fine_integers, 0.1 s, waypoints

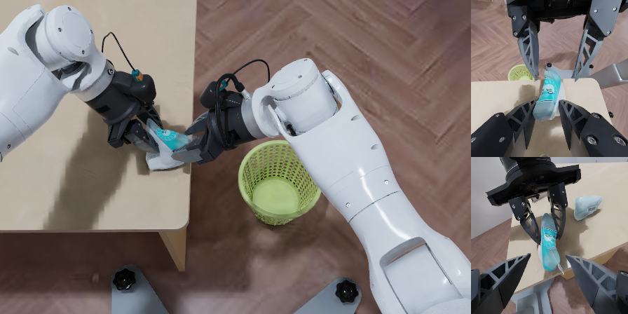R 459 101 55, -2 80 -60, 90 -25 -35, 65. L 466 158 50, -17 -50 -85, -98 5 17, 33. Camera 82 -4 818, 42 2 -91, 4 -100 0
45890,10134,5482,-19263,-12296,-5905,6466,46612,15845,5010,18532,-18576,3224,3254

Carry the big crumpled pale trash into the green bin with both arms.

45860,10922,4651,-19299,-12266,-5881,6499,46433,16229,4722,18615,-18580,3145,0
